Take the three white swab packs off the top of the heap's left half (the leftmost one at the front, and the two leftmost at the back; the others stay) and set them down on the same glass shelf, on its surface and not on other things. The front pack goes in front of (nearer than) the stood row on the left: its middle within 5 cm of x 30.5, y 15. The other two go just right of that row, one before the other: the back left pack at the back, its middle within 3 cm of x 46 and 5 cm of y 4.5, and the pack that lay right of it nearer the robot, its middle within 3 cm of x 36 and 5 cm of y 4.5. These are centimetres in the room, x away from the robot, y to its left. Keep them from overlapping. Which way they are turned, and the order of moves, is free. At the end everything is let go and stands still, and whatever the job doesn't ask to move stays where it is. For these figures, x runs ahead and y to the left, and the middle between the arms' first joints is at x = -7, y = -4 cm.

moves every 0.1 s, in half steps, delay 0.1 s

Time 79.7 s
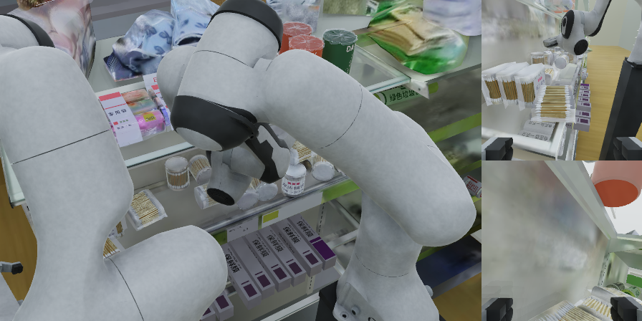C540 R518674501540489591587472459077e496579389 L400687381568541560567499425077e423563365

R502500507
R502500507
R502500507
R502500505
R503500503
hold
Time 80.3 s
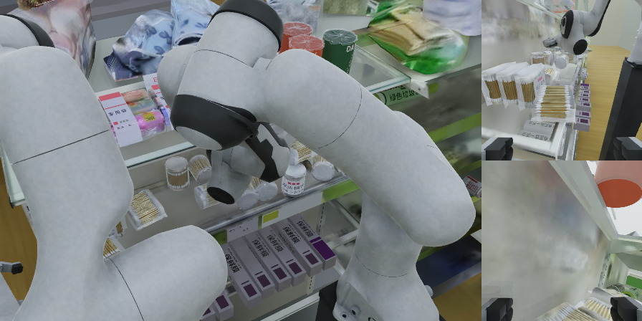C540 R518674502540489591586470459077e496579390 L400687381568541560567499425077e423563365

hold
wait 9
R499504497497500501500
R499510497493500502500
R499510497494500500500
R500514500491500501500
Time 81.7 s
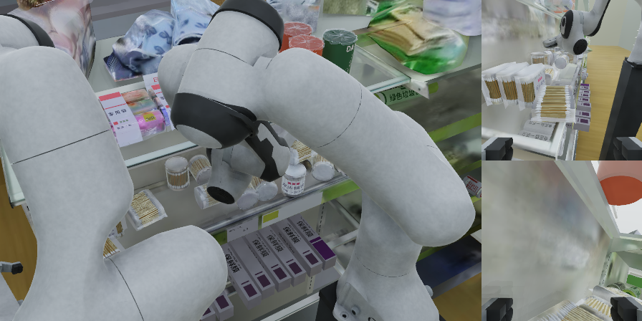C540 R518675501539491591586469460077e496579390 L400687381568541560567499425077e423563365

R504516501489502500500
R504514501491502501500
R506508502
R505504504
R503502503
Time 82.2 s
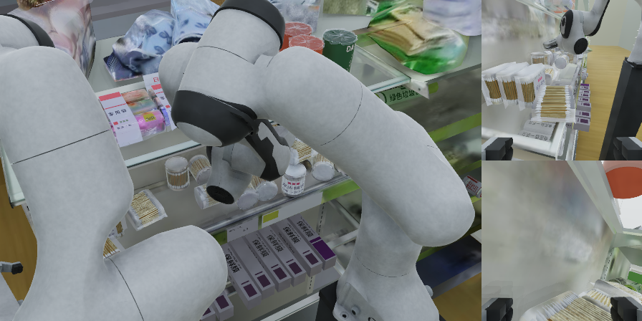C540 R518677501539495592586468461077e497579391 L400687381568541560567499425077e423563365

R503502503
R503502503
R503502503
hold
hold
hold
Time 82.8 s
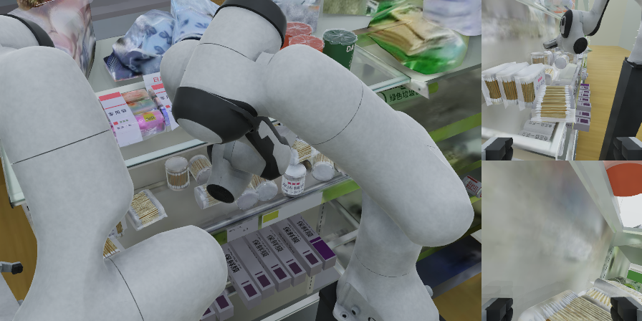C540 R518677502540496591586468461077e497578392 L400687381568541560567499425077e423563365

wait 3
R503500497501502503500
R508502496501506504500
R509502493500510506500
R510502491501512509500
R511502487503516510500
R509502482503516510500
R507502479503516510500
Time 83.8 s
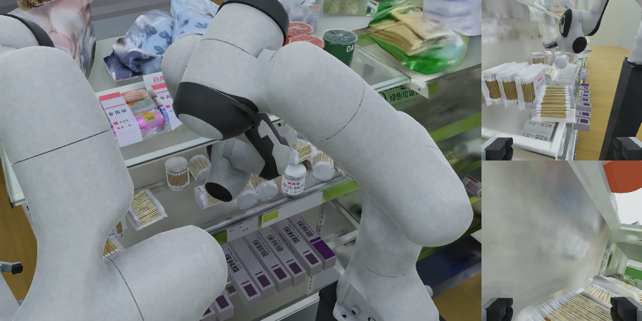C540 R519677501543497590586470459077e498577393 L400687381568541560567499425077e423563365

R506502479505516508500
R507500479505518508500
R507498479506516506500
R506496483505514504500
R507496488506512502500
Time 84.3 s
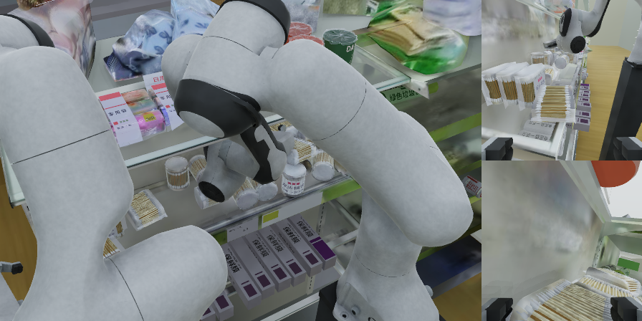C540 R519678499548500588585474454077e498577393 L400687381568541560567499425077e423563365

R508494490506510500500
R507494492506508500500
R507494492504508499500
R507496492504508499500
R506496494504506499500
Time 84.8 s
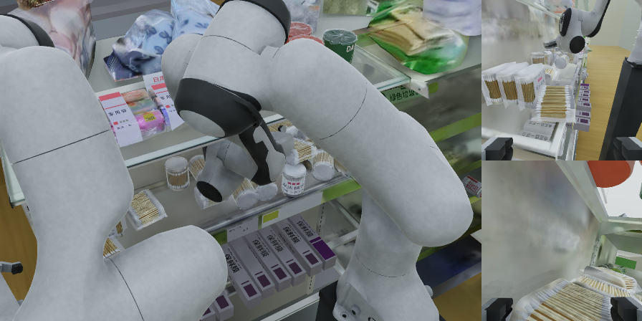C540 R519678498550499587584475452077e498576392 L400687381568541560567499425077e423563365

R504498495
R503498497
hold
hold
hold
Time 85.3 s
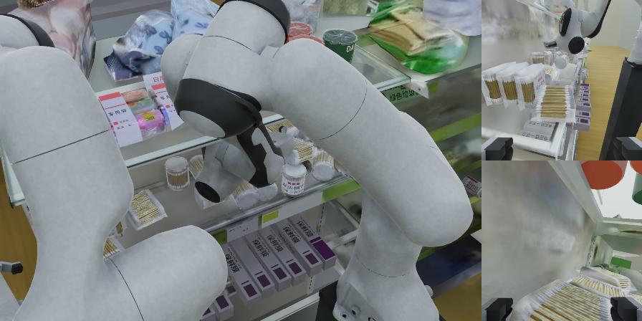C540 R520678497552498585583476449077e498576392 L400687381568541560567499425077e423563365

R496492499503500497500
R491484495508500495500
R495474492513506500500
R495468490516512508500
R509478488515522516500
R517488487514526520500
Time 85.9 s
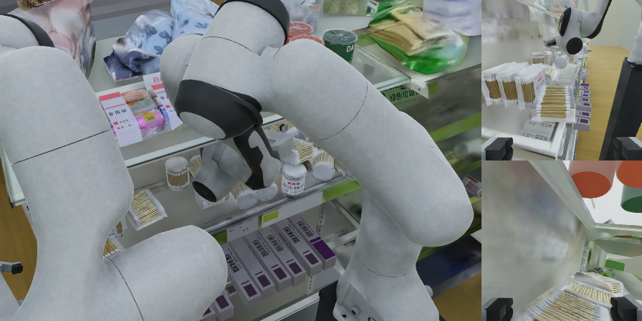C540 R521674496558493581579481442077e498576392 L400687381568541560567499425077e423563365

R516494491511520517500e512486519
R517500493509520516500e513486528
R518504496508520518500
R520506499508520520500
R515504501507516517500
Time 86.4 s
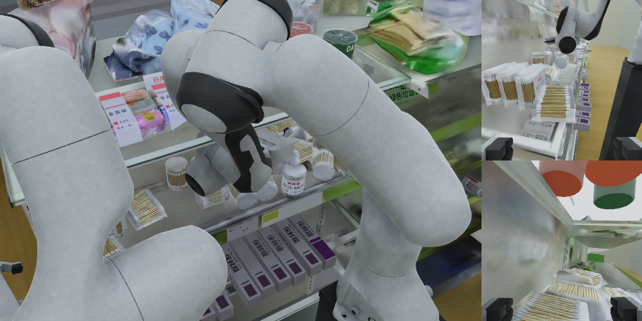C540 R524674494569494572571489431077e499575394 L400687381568541560567499425077e423563365

R508506501503510514500
R502510501502506511500
R497516501500502511500e513488528
R497520501498500510500e514490531
R497516503500500511500
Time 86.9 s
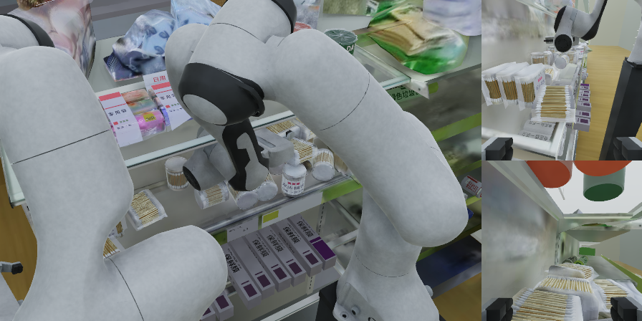C540 R526675493574497567567493426077e500575397 L400687381568541560567499425077e423563365

R498510506501498509500
R498508506502496507500
R498508506502494505500
R496506505502494505500
R496506505502494505500
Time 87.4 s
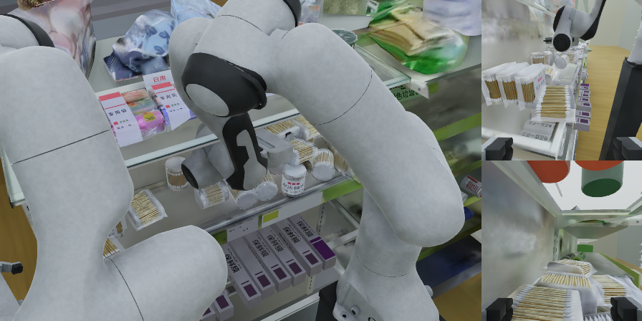C540 R526676493575499566566494425077e501573399 L400687381568541560567499425077e423563365

R498506506501494504500
R498506506
R499504504
R499504502
hold
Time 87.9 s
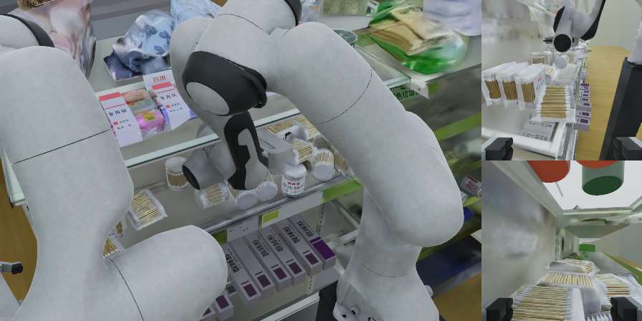C540 R526676494574500567567496426077e502573400 L400687381568541560567499425077e423563365

hold
R501502498
R501502496
R501502496
R503502497
R501502496
R501500496501498498500
R499500496501496498500
R498500495501494498500
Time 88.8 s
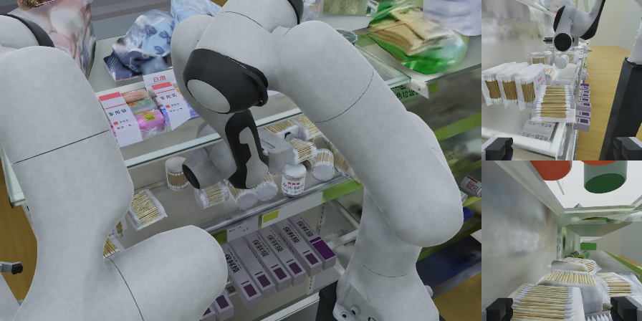C540 R526677494573501568568496427077e502573400 L400687381568541560567499425077e423563365

R496500494501492498500e506492500
R494500494500492500500e506490500
R494500494500492500500
R494500494
R496500494
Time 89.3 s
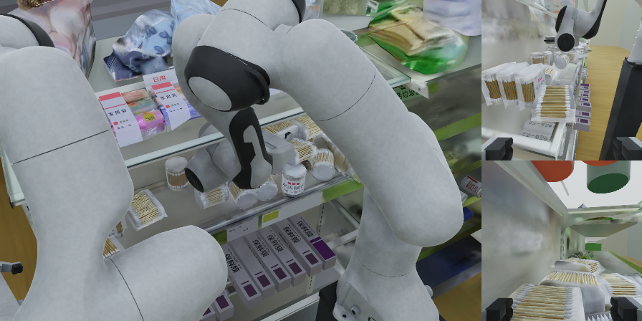C540 R525677494570501572572496430077e503572400 L400687381568541560567499425077e423563365

R495500496
R497500497
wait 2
R498498499499496497500
R498498499499492496500
R497498501498490495500
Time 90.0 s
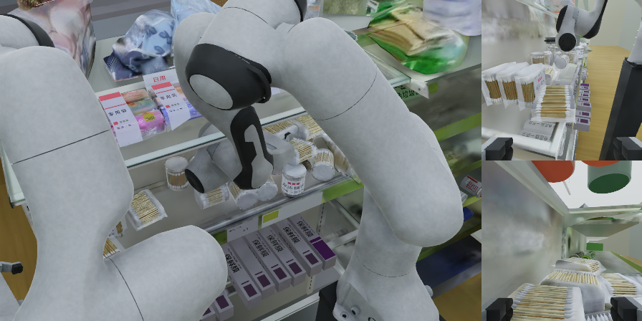C540 R525677494569501573572495431077e503571400 L400687381568541560567499425077e423563365

R496496499498488495500
R496496499496488494500
R496496499496488494500
R496496499496488494500
R494496498496488494500
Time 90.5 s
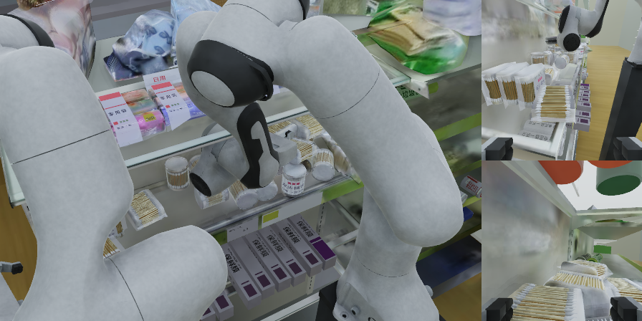C540 R525676494564500577577492437077e504570400 L400687381568541560567499425077e423563365

R496496499497492497500e505492498
R496498499499494497500e503496497
R496498499
hold
hold
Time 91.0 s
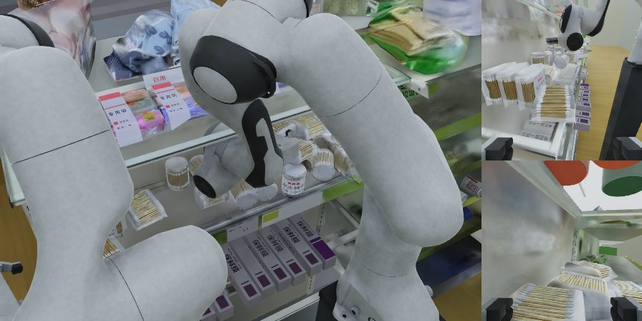C540 R524676494560500580579490440077e505569400 L400687381568541560567499425077e423563365

hold
R498496499
R500492500
R498488499503502497500
R499486497505504498500
R501488498509514499500
R501488496512524502500
R503492497514532503500
R502494501512534502500
R502496507508528501500e491520524
R504498512507522498500e492518527
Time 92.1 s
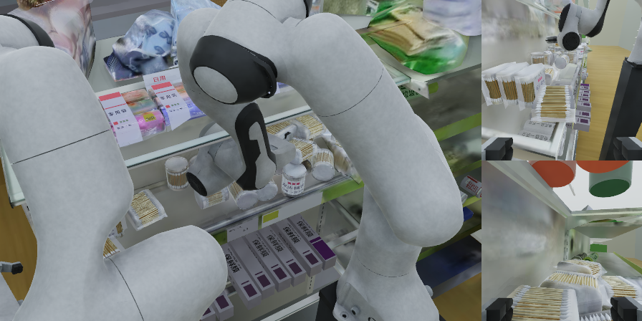C540 R524675492568501573573495432077e505569400 L400687381568541560567499425077e423563365

R508500513506518496500
R509498512506516496500
R507494511506514496500
R504494508506514496500
R504494508506512496500
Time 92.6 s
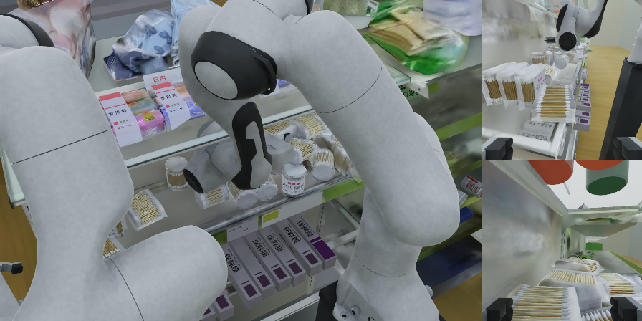C540 R524676492570501571571496430077e505570402 L400687381568541560567499425077e423563365

R501496509504510495500
R501500509504506495500
R502502507
R501504503
hold
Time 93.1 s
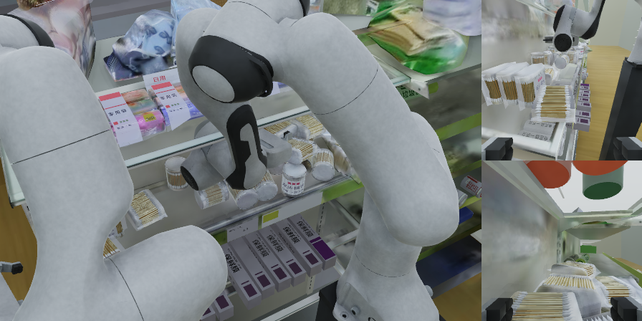C540 R525675494573498568568496427077e504571403 L400687381568541560567499425077e423563365

hold
R499496497
R499496497
R499496497
R499496497
R499496497
R499496497
R499496497
R499496497
R499496497
R499496497
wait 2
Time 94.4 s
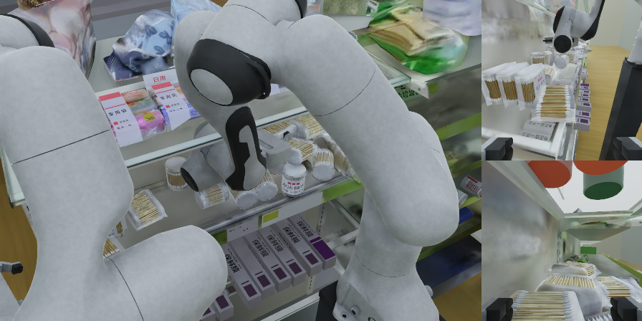C540 R524676494573497568568496427077e503572403 L400687381568541560567499425077e423563365

hold
R503500497
R505500498
R505500498
R505500498
hold
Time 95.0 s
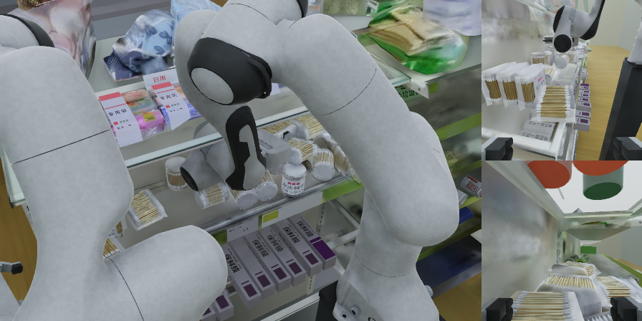C540 R525675493573497568568496427077e504572403 L400687381568541560567499425077e423563365

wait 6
R500504500497498501500
R500506500497494501500
R500508500497494503500
R499510502497494503500
R499508504497492503500
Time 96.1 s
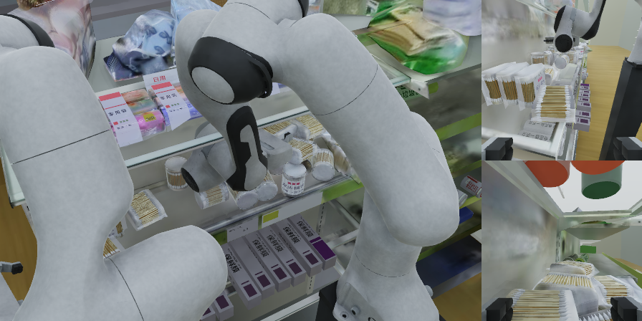C540 R525676492573498568568495427077e504571403 L400687381568541560567499425077e423563365

R498506506499488504500
R497506508497484503500
R497504508497482501500e512486507
R495504507496480501500e514484507
R496502505494480498500
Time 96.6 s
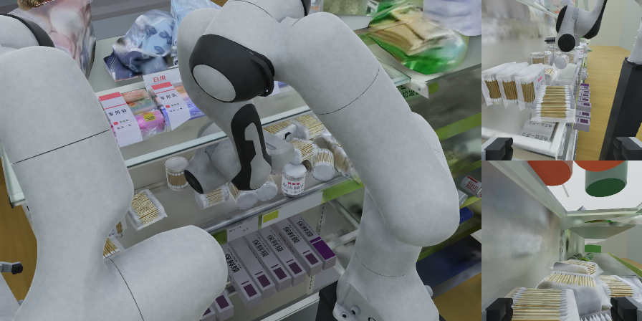C540 R525676493570499572572495430077e505570402 L400687381568541560567499425077e423563365

R494504504492480497500
R494504504492480497500
R494504506492480497500
R494504506492480497500
R494504504492484499500
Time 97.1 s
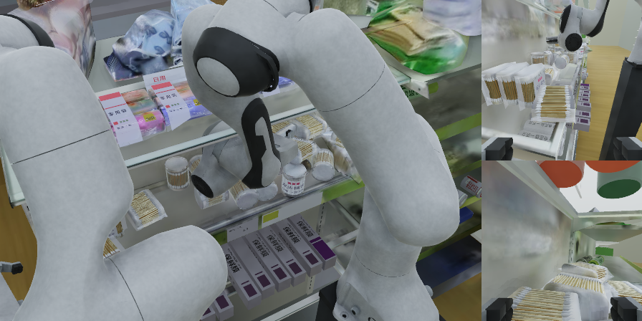C540 R525675493562499579578491438077e506568402 L400687381568541560567499425077e423563365

R496504505494488500500
R497504503496492501500
R496504505497494501500
R496506505497494501500
R496506505497494501500
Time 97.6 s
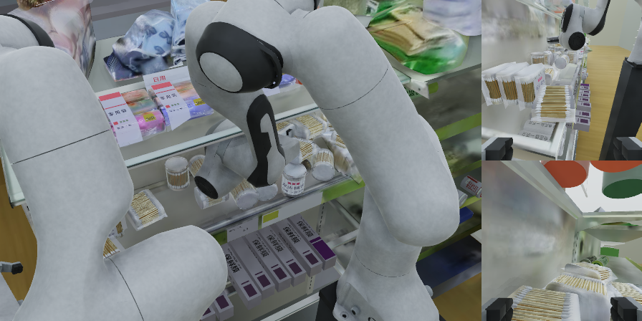C540 R524675493559500581580489442077e507567402 L400687381568541560567499425077e423563365

R498504506
R499504504
hold
hold
hold
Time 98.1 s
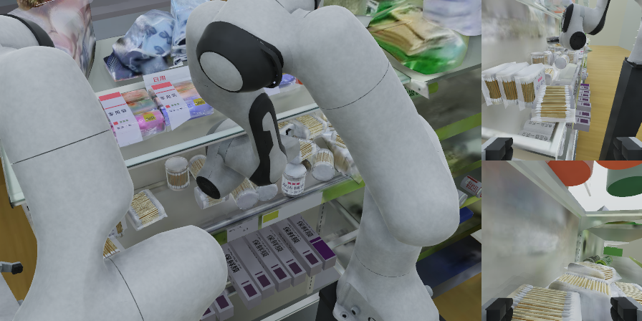C540 R524676494557501582582489444077e508567402 L400687381568541560567499425077e423563365

hold
R500498500503500499500
R500492500503500497500
R500488500505498493500
R499484502507498492500
R487482506506492483500
R477482511506488477500
R474484512505488474500
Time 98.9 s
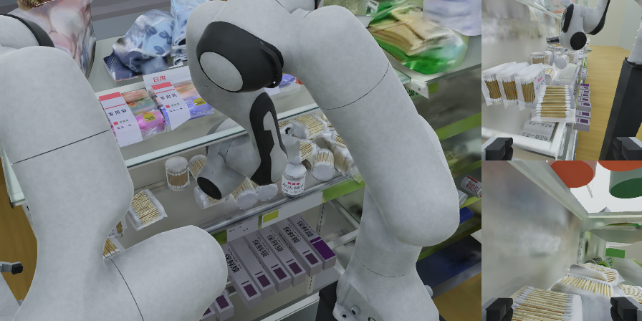C540 R523675495555500584583487446077e508567402 L400687381568541560567499425077e423563365

R474488512507490475500
R476492513506492477500
R476496515507494479500
R475498516507494479500
R474498518509494482500
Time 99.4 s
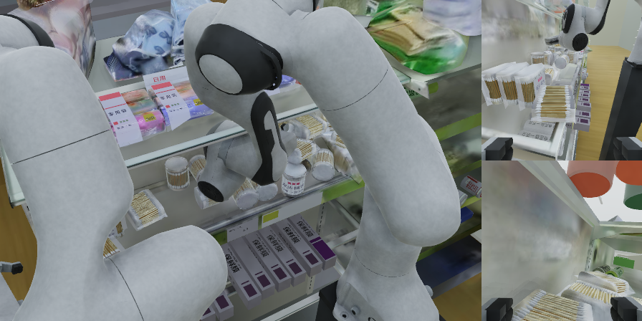C540 R520674495550497587585481451077e507567401 L400687381568541560567499425077e423563365

R476500519509496482500
R476502519508496484500
R481500517509498486500
R484500514509498486500
R488500510509500488500
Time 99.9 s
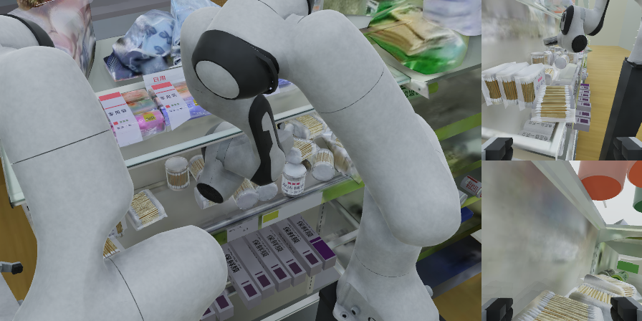C540 R518674497547495588585478453077e505569401 L400687381568541560567499425077e423563365

R488498510509500488500
R488498510509500488500
R488496509509500488500
R489500507508500490500
R492502504505500493500
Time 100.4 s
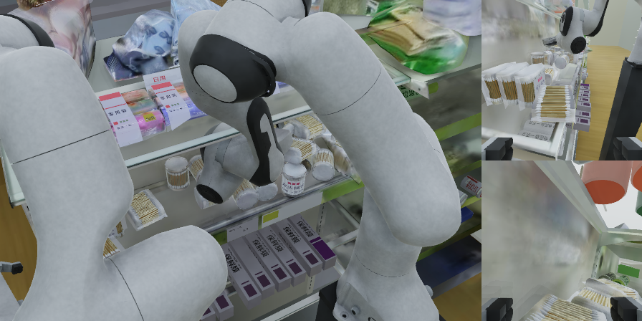C540 R517674498546492588585476453077e504570401 L400687381568541560567499425077e423563365

R497504501
hold
R503498497
R504496495
R504496495
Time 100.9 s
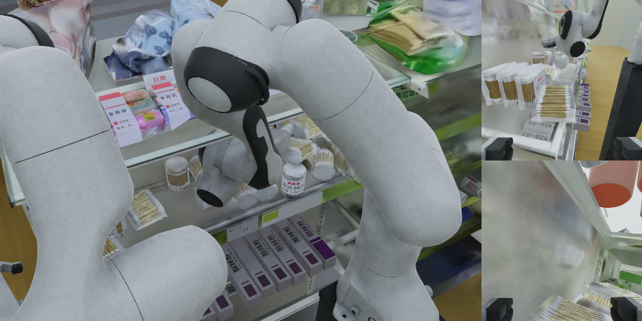C540 R516675499545489588585474453077e502573401 L400687381568541560567499425077e423563365

R503496497
R501496496
R501496496
R501496498
R501496498
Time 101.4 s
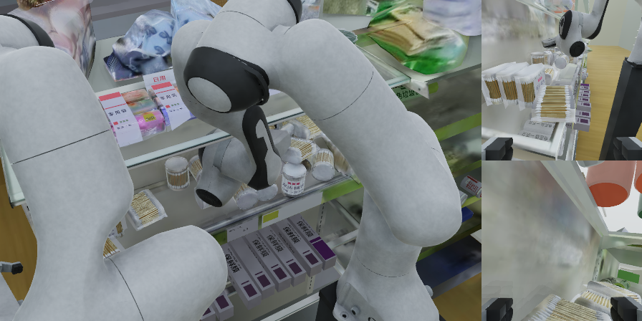C540 R516675498546489588584475452077e502573401 L400687381568541560567499425077e423563365

R501496498
R501496498
hold
R503500497
R503500497
R503500497
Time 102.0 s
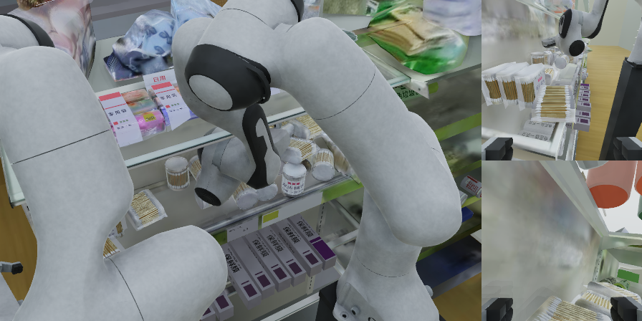C540 R516674498546489588584475452077e503572401 L400687381568541560567499425077e423563365

R505502498
R503502499
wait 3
R501508503497500503500
R503514503494500504500
R503520503492500505500
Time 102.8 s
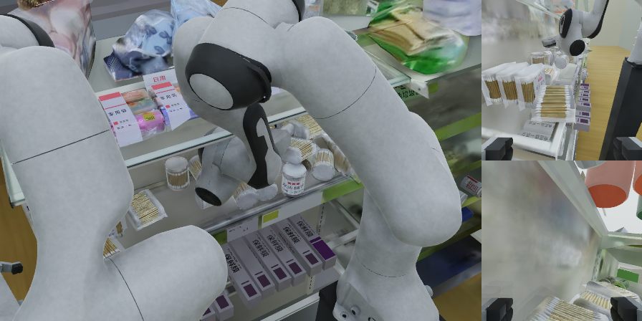C540 R516674498547490588584475452077e503572401 L400687381568541560567499425077e423563365

R504522506489502507500
R506520506491502507500
R507516505492504505500
R508510503494506504500
R506508500497508503500
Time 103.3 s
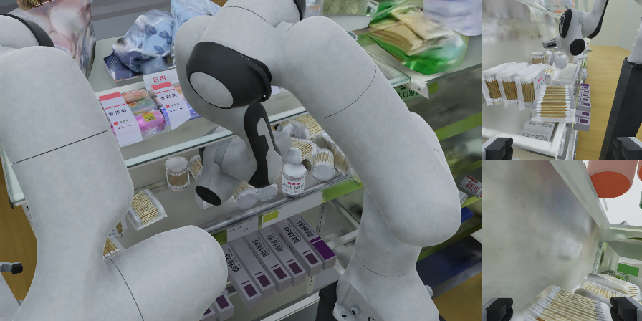C540 R517677498547495588585475453077e503572401 L400687381568541560567499425077e423563365

R506506496497510503500
R505506493497512501500
R503506492497512501500
R500504494499510502500
R499502497501508503500
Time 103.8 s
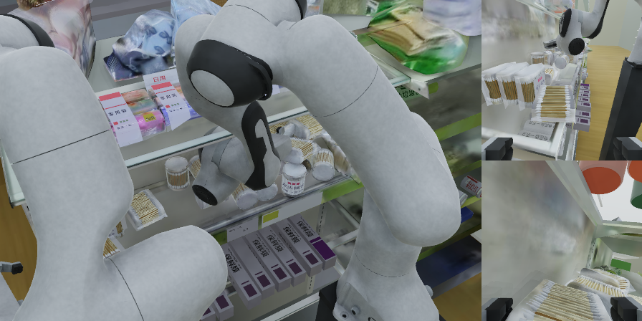C540 R518678496552497585582476448077e503571401 L400687381568541560567499425077e423563365

R498500499501508503500
R499500502502506501500
R499500504
R498500506
R497500508
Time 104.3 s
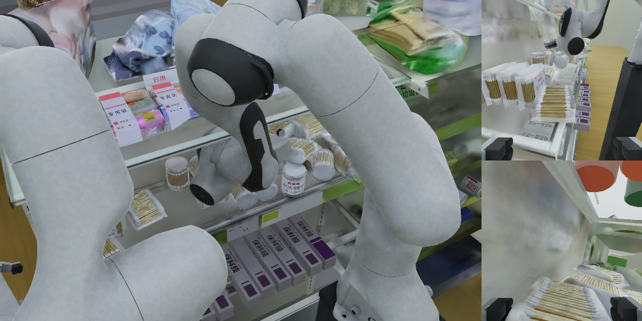C540 R518678495554498584581477447077e504571401 L400687381568541560567499425077e423563365

R497500508
R497500508
R497500508
R498502506
hold
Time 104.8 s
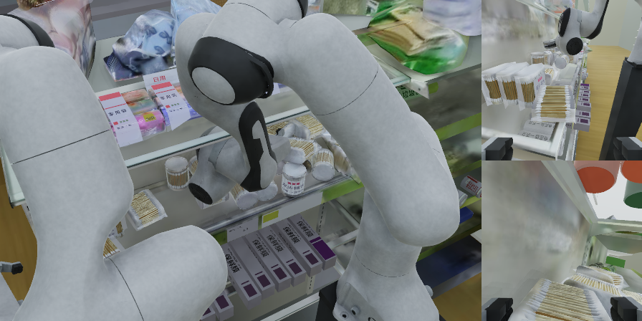C540 R518677495555497583581477445077e504571402 L400687381568541560567499425077e423563365

hold
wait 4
R501502498500504500500
R502502494500506500500
R502504494500508500500
R501506496497506501500
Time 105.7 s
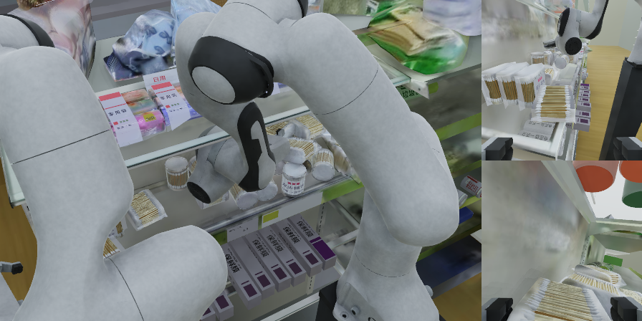C540 R518678495557497582579477444077e504571402 L400687381568541560567499425077e423563365

R501508498500504506500
R502510501503502510500
R502512501503500514500
R504514501506500519500
R504514501506500519500
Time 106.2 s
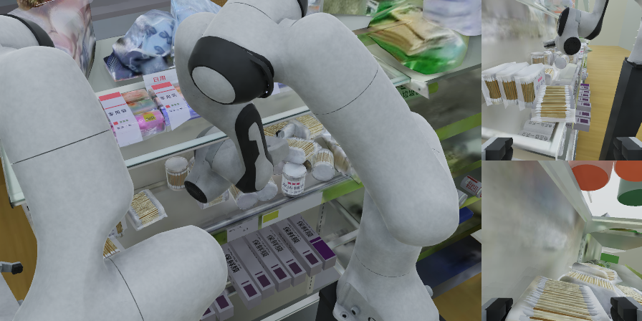C540 R518678494559498581579480442077e504571402 L400687381568541560567499425077e423563365

R504516501505500521500
R504514501505500517500e508496513
R504512501502500513500e506496513
R502510501500500511500
R501506503501498509500
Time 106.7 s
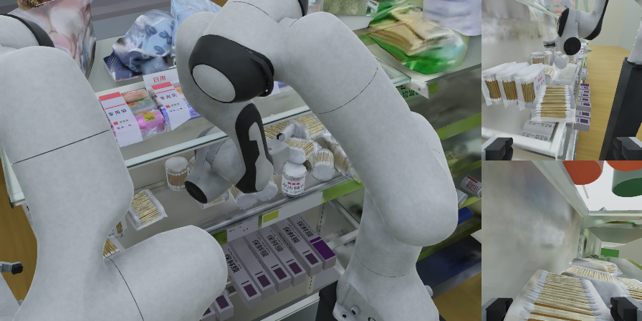C540 R519679494560500580579486441077e504571403 L400687381568541560567499425077e423563365

R500504500502498507500
R500504500500498506500
hold
hold
hold
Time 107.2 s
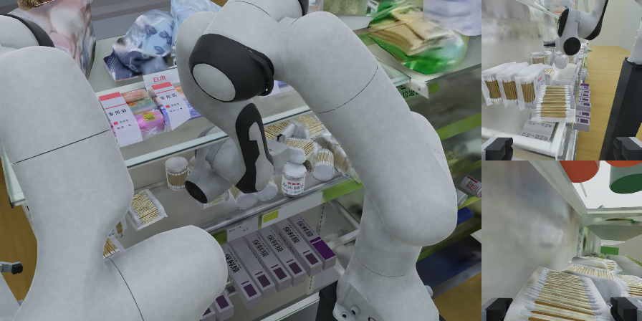C540 R519680494560500580580489440077e504571404 L400687381568541560567499425077e423563365

hold
hold
hold
hold
hold
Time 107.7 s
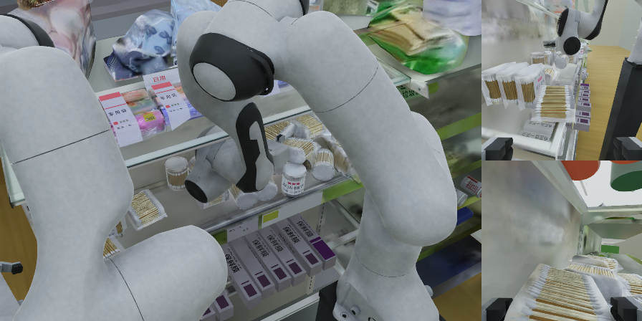C540 R519680494560501580580489441077e504571404 L400687381568541560567499425077e423563365

hold
hold
R503498499
R503496499503502503500
R503496499508502507500
